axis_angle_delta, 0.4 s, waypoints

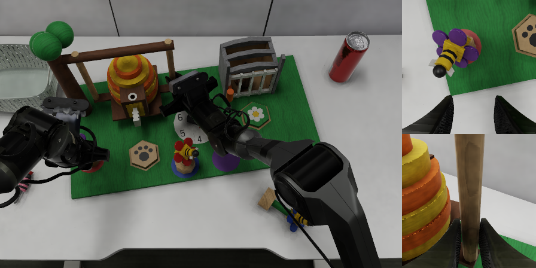R 497 66 96, 79 56 -26, 58 -82 0, 15. L 269 237 162, 17 4 -99, -6 -100 -5, 34. Camera -1 -8 889, 41 1 -91, 2 -100 0

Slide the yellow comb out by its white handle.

right position: 0.0 0.0 0.0; rotation: 0.99 0.03 -0.14 0.2; gripper: 0.0
left position: 10.8 -9.8 -3.2; rotation: -0.14 -0.73 0.67 20.7; gripper: 3.5
